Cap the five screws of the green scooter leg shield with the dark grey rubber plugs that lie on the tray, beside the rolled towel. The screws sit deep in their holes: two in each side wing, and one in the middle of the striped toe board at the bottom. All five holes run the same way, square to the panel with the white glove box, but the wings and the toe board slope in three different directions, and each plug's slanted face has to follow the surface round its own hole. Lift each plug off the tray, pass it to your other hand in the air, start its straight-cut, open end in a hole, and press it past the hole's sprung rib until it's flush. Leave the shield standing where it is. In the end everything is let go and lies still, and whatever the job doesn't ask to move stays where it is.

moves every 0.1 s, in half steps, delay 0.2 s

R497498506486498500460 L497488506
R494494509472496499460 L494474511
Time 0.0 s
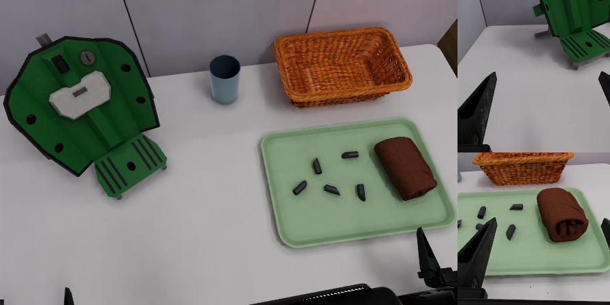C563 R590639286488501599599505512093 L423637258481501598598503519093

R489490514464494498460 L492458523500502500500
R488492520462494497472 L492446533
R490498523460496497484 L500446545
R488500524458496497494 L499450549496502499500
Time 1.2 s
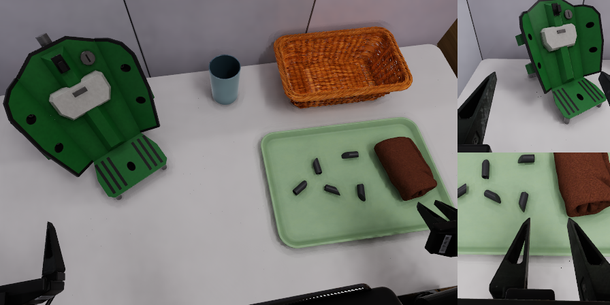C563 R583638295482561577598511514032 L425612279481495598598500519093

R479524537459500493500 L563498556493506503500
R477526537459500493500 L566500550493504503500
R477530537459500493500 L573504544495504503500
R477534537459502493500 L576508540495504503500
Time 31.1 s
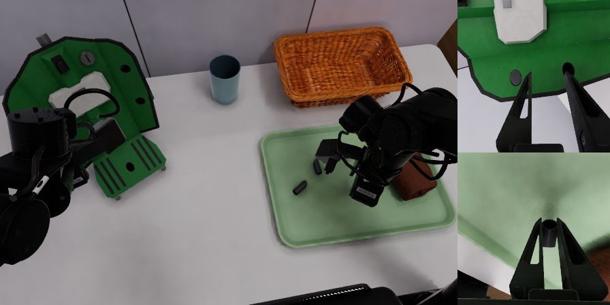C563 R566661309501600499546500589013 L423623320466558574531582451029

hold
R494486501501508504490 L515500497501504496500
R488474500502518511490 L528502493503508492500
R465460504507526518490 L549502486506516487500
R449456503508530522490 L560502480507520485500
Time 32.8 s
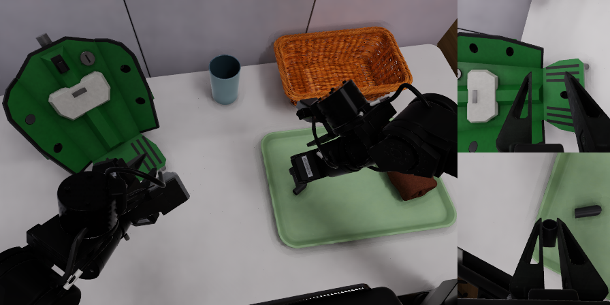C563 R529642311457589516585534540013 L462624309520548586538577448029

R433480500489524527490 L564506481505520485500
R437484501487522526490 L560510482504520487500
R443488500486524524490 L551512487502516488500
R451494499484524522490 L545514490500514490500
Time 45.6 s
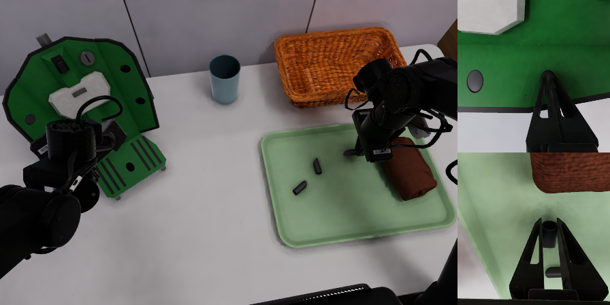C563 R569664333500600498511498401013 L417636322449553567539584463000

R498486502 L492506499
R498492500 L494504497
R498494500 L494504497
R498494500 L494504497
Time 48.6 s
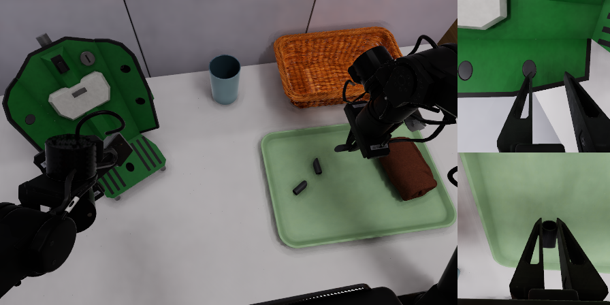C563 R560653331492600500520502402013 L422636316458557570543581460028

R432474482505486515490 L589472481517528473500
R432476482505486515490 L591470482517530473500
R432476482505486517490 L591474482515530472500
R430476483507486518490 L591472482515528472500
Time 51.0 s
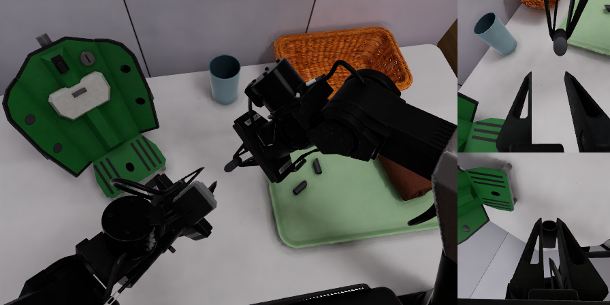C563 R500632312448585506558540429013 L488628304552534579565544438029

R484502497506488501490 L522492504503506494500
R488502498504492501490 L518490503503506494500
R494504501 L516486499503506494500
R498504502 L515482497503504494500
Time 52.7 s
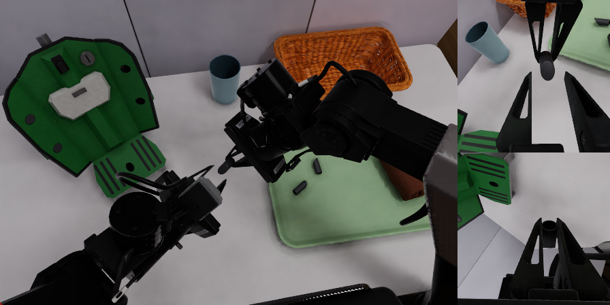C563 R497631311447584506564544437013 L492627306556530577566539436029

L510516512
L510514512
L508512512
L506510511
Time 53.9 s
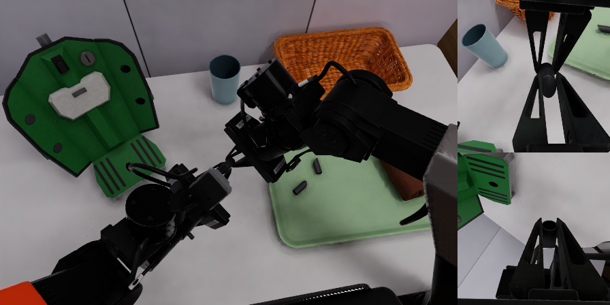C563 R497631311447585506564544437013 L495629309556530577568537437013

hold
R500500500500500500520
R500500500500500500520
R508504512500500500516 L492498488
R517508521502500500500 L482490476498496500490
R537518529512496492500 L468490472492482499490
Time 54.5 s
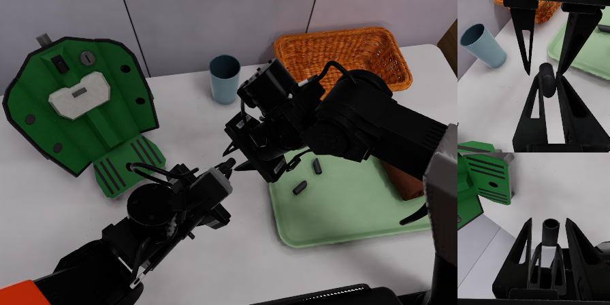C563 R497631311447585505564544437030 L496630309556530577568537436013

R554526528519492485500 L461488471486470498490
R564524520521490483500 L454498475486468501490
R569522512523490484500 L450502483489466504490
R572520505523492484500 L448508493489464504490
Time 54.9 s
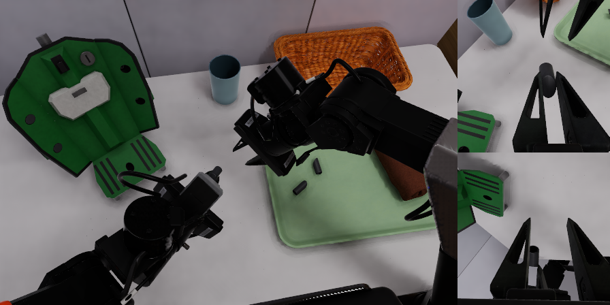C563 R504636316452587510570545445032 L489631305544538582576532444013

R573520501521492483500 L450514495489464504490
R573518499522490482500 L451516501491464504490
R573520499522490482500 L453520504491464506490
R572522497522490482500 L452522506491462506490
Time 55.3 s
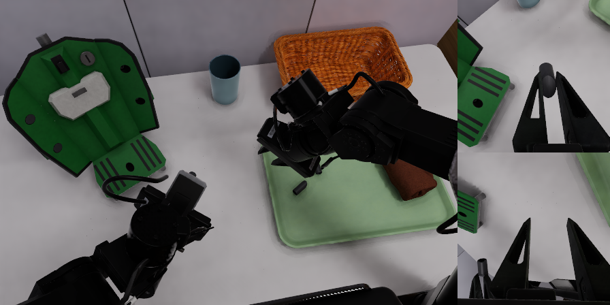C563 R516641318461590520580543458032 L478635304520546586588531463013

R572524497520490481500 L452528508491462506490
R570524494520490479500 L453530512491460506490
R570526496518490479500 L451530514490460508490
R564526495516488480500 L452530516493460507490
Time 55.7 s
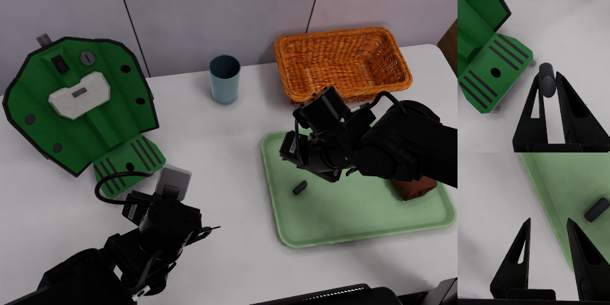C563 R529647318472591530588537471032 L469639305495552585594532486013

R559526498516488480500 L454530516495460503490
R549522499515486482500 L463528516498460498490
R541520499513486482500 L467524514501462494490
R533518500511484484500 L473520513506466491490
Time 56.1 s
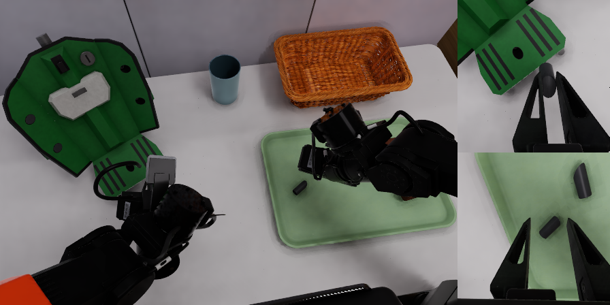C563 R540653318481591538595526484032 L460644307472555579594533511013

R526520501509482483500 L475518514508466489490
R524518502507482483500 L480514511509468485490
R520516502507482483500 L482512509511470486490
R516514503505482485500 L484508509513472484490
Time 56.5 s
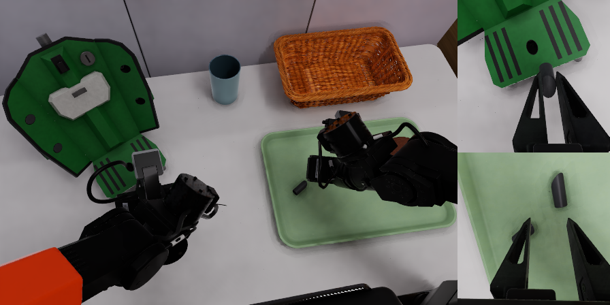C563 R545656318486589543599516499032 L455648309458555572591524535013

R512516502505480485500 L486508510513472482490
R509516506505480485500 L488506510515472482490
R508518503505482485500 L488506508515472484490
R505518505502490490500 L488508508508484491490
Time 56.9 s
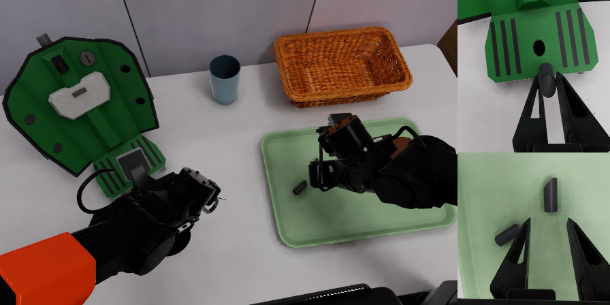C563 R547658319488588545599506514032 L453650311451554568584508554013

R503518505 L490510510
R504514503 L493504507
R506510501 L494502501
R504506499 L496500499
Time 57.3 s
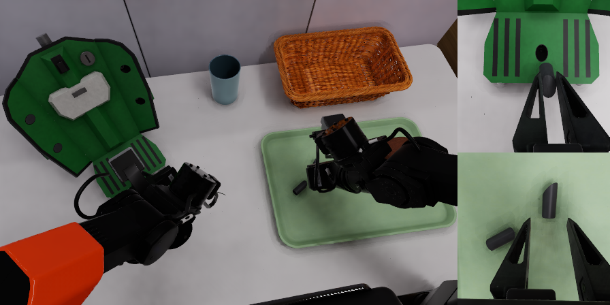C563 R548660320490588546598501521032 L452651313448554566579500562013

R504504499
R504504499
R504504501
R502502500
hold
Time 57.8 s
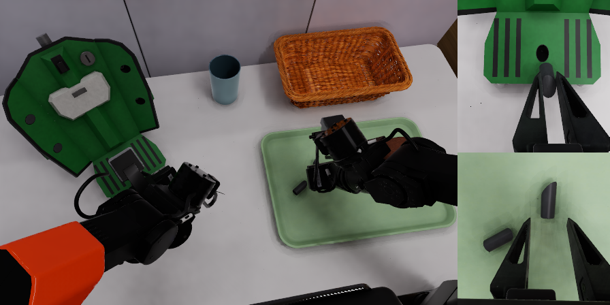C563 R548661320490588546598500521032 L451651313448554566578500562013

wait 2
L495504503
L492506509
L490508510502500500490
L492508511
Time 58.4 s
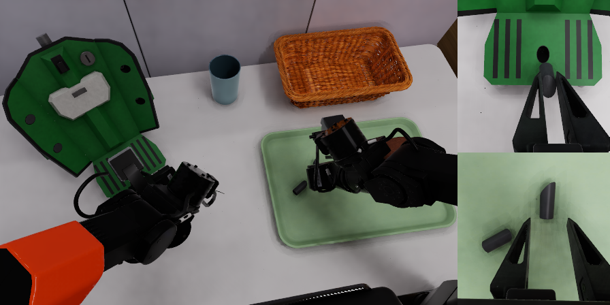C563 R548661320490588546598500521032 L451652313448554566579500562013

L492510509
L492510509
L490512508
L492512509
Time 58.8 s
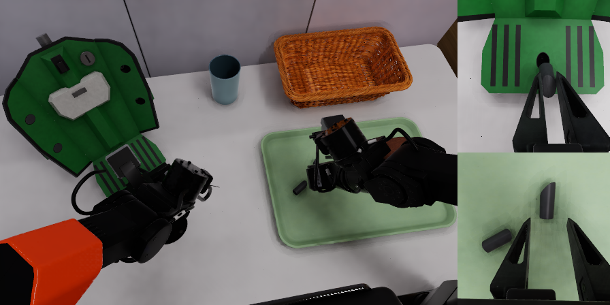C563 R548661320490588546598500521032 L449653316448553567579499562013

L492514509
L492514509
L493514507
L493514507
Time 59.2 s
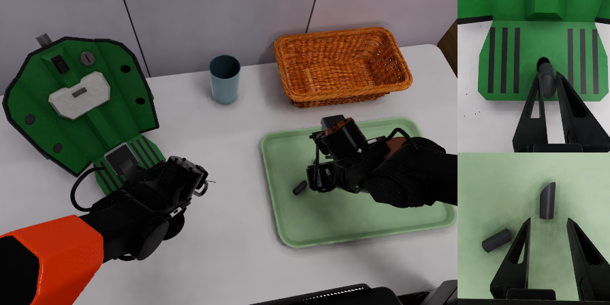C563 R548661320490588546598500521032 L448654317448553567579499562013

L493514507
L492512509
L492510509
L492508509
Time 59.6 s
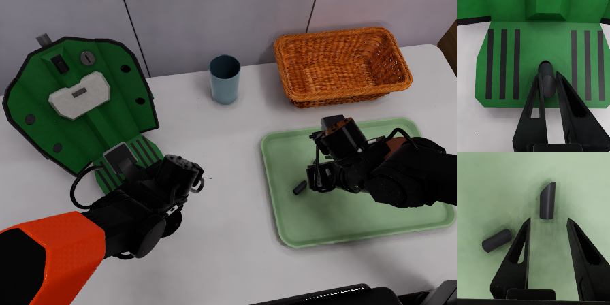C563 R548661320490588546598500521032 L446656319448553567579499562013

L495504505
L499502504
hold
hold
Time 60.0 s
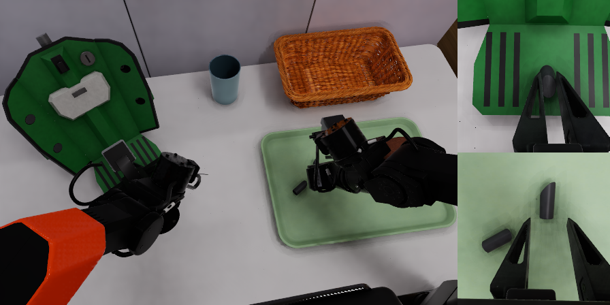C563 R548661320490588546598500521032 L445658320448553567579500562013

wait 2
R499510506500502500500 L500500500500502502514
R496520509500504500500 L500500498500502500510
R496530511 L505496493500500500507
R498532512 L508494487
R500526510498502498493 L513492484
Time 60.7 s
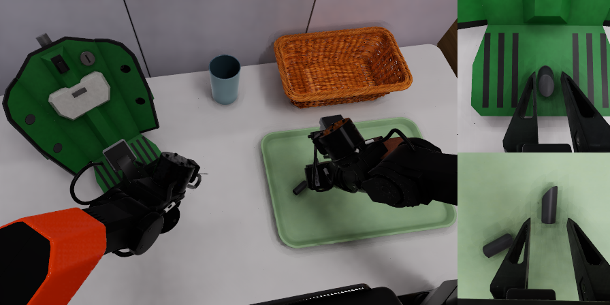C563 R547663321490588546598501520032 L445658320448553567579500562023

R501518508498502498493 L517488485
R501510506500500498477 L514488490502502498495
R503506505500500500481 L509490496502502498495
R504502503500500500491 L501498504502502500480
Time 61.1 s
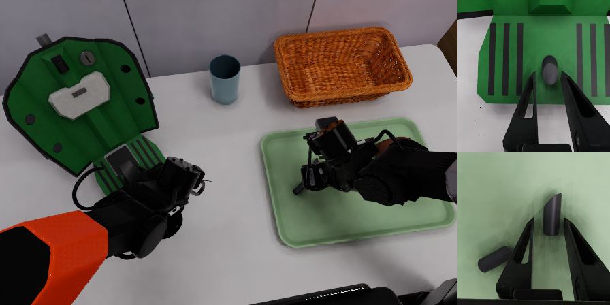C563 R547667322491589546598500519021 L447658317447554566578501562022

R504502503500502500495 L496506511502502500482
R502498500500502500495 L492510513500500500493
R502494500500500500495 L488514508
R502484500 L490512508
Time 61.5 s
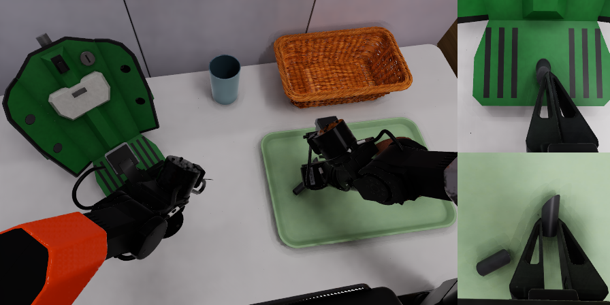C563 R547667323491588546598500519013 L447656319448552568579499561000

R502478500 L492510509
R500474502 L493512505
R497474506 L494514501
R497476504 L494514501
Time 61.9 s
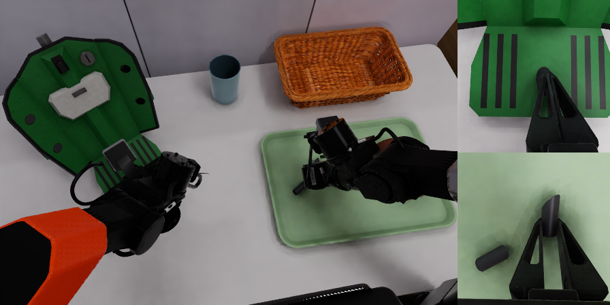C563 R547666322492589545598499519013 L446657321448552567578499562000

R497476504 L494514501
R497476504 L494514501
R497480504 L496512499
R498486502 L498512498
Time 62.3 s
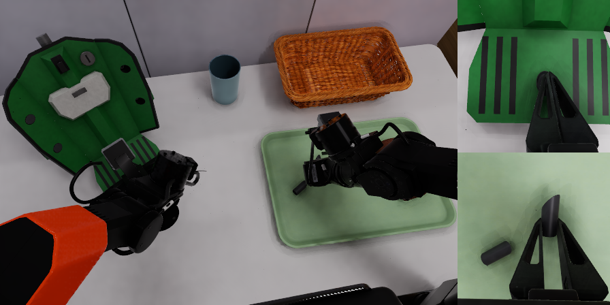C563 R547663322492589545598499519013 L445658322448552568578498562000

R500490502 L498510498
R498492502 L499510496
R498492502 L499510496
R498494502 L499510496
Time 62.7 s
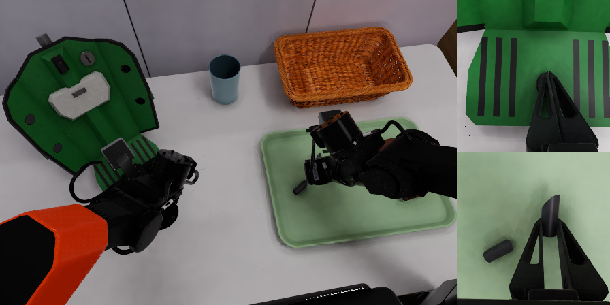C563 R547661322492589545598499519013 L444659322447552567578498562000

R498494502 L499508496
R500496502 L499508496
L499508496
L499508496
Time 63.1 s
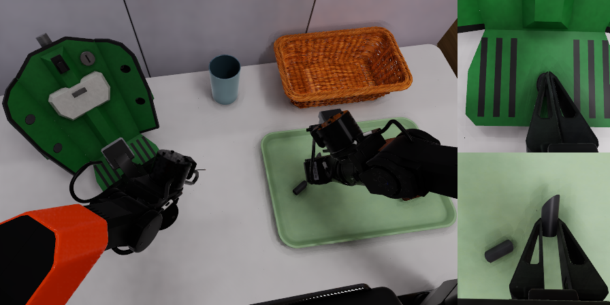C563 R547661323492589546598500519013 L444659322447552568578499562000

L498508498
L498508500
L498508498
L498508498
L498508498
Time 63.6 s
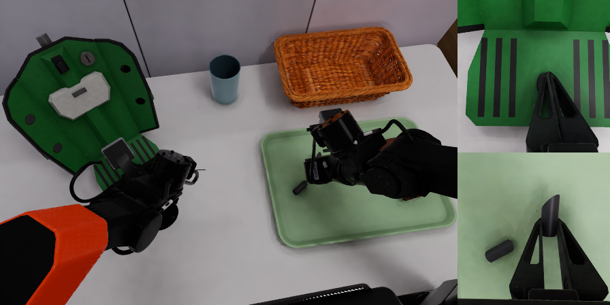C563 R547661323491588546598500519013 L444659322447552568579499562000

L498508498
L498508498
L498508498
L498508498
L498508498
R496488499502490502490 L506502491498502498500
R490476498503478507490 L511496482501502496500
R482466497508468512490 L519488475509500483529
R476462498512464512490 L525482476517498471529
R470464497514464513490 L532468477522504465521
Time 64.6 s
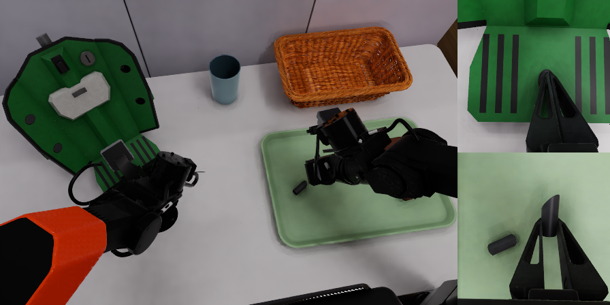C563 R546659322484588545595502530013 L445659321449553568578496562004

R469470494512464512490 L541454477523510463505
R467474492514464513490 L545444478525512460500
R467476492516466513490 L544440481525510460500
R467478490518466513490 L542444483524510460500
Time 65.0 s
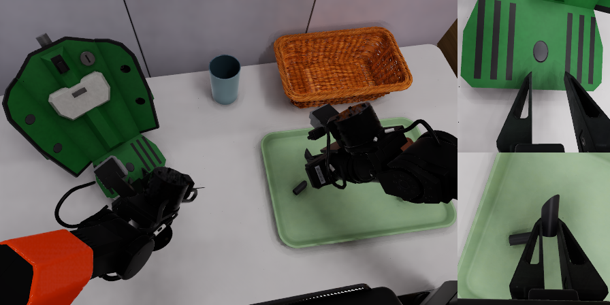C563 R540652321465582545584506554013 L451657315463557574577474558029

R463478491518466513490 L544444483522510459500
R463480489518466513490 L542444481520510457500
R461482491520468512490 L544444481518510456500
R463484489522468512490 L544444483516510458500
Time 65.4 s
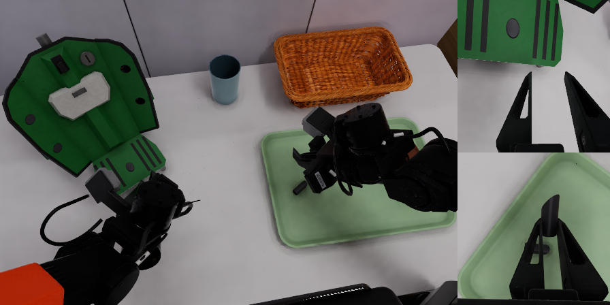C563 R533648320447572544567505574013 L459651312484556582570449549029

R460484487522466514490 L543446485514510458500
R462484487522468514490 L543446485512510455500
R459484489524470512490 L544446483512510457500
R460488487526472513490 L543446485510510457500
